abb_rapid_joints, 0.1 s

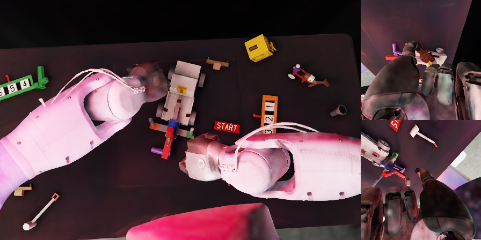R joints 108 -48 -27 129 -125 22 2, 294 -37 172, 24 -7 -97, -39 -92 -3, 28, tips -52 -70 199, -48 -106 199, -28 -75 101, -8 -76 93, 11 -84 84. L joints 100 -38 -18 93 -133 19 14, 492 88 158, 28 27 -92, 59 -80 -5, 65, tips -56 58 198, -56 138 198, -28 79 97, -7 80 91, 12 87 82. Camera 240 24 946, 20 -2 -98, -11 -99 0
T_ROB_R: MoveAbsJ [107.7,-47.9,-27.1,129.4,-124.8,21.5,2.0], vmax, fine, tool0;
T_ROB_R: g_MoveTo 28.0;
T_ROB_R: Set_thumb [-51.8,-69.9,198.9];
T_ROB_R: Set_index [-47.5,-105.9,198.9];
T_ROB_R: Set_middle [-28.2,-74.6,100.9];
T_ROB_R: Set_ring [-8.3,-75.7,92.6];
T_ROB_R: Set_little [11.3,-83.9,83.7];
T_ROB_L: MoveAbsJ [99.6,-37.9,-18.1,93.1,-132.8,19.3,13.5], vmax, fine, tool0;
T_ROB_L: g_MoveTo 65.4;
T_ROB_L: Set_thumb [-56.4,58.2,198.0];
T_ROB_L: Set_index [-55.9,137.8,197.6];
T_ROB_L: Set_middle [-27.7,78.8,96.6];
T_ROB_L: Set_ring [-6.9,80.2,90.7];
T_ROB_L: Set_little [12.4,86.7,82.2];

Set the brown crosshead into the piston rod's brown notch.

T_ROB_R: g_MoveTo 29.5;
T_ROB_R: Set_thumb [-51.5,-70.6,198.7];
T_ROB_R: Set_index [-47.5,-105.8,198.9];
T_ROB_L: MoveAbsJ [100.0,-35.5,-19.4,90.8,-134.6,15.3,17.4], vmax, fine, tool0;
T_ROB_L: g_MoveTo 23.3;
T_ROB_L: Set_middle [-27.8,78.9,96.4];
T_ROB_L: Set_ring [-6.9,80.1,90.8];
